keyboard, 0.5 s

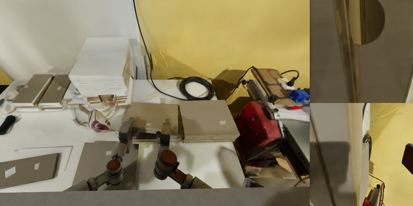R 61 742 444, 15 37 92, 4 -93 37, 84. L -151 775 481, 13 34 93, -5 94 -34, 80. Base. Head 0 50. Camera 909, -1 76 65, 100 1 0

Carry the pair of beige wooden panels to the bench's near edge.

L> d1 f2 w5 x1
